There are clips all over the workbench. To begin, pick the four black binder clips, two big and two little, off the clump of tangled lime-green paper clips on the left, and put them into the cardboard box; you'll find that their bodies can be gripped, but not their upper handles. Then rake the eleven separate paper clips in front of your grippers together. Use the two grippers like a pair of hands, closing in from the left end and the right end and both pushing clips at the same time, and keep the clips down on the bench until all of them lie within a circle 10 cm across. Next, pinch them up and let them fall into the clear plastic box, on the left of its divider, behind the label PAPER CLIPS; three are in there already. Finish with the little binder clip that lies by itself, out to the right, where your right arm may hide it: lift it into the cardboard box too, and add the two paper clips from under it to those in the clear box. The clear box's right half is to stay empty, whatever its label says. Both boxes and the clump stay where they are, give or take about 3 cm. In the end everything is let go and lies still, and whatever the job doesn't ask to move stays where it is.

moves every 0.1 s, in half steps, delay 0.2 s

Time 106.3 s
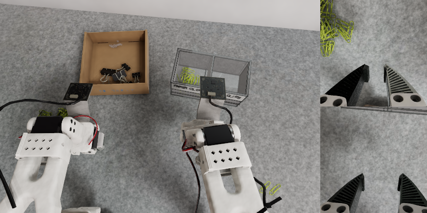C572 R515609269497597523599506487042 L463609265500600500600500497019

R582512447509524489500
R580512447507524487500
R580510447507524483500
R580510447504524482500
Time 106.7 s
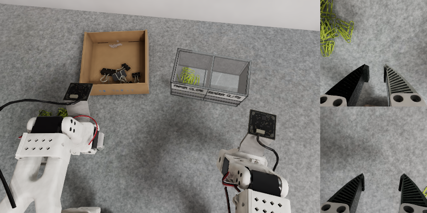C572 R532612258507595530596502471043 L463609265500600500600500497019

R580510447502526480500
R558518457499520486500
R538524471497514492500
R517526484498506496500
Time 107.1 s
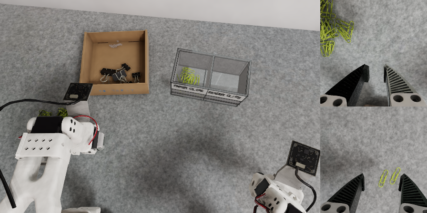C572 R547614248524592530589491456043 L463609265500600500600500497019

R503526492
R499516494
R501506494
R502502496
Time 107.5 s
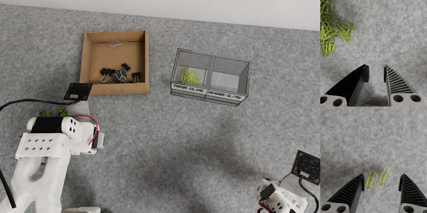C572 R551618246528591529587489452043 L463609265500600500600500497019

hold
hold
hold
R494510499500500502506
R486518501502498502506
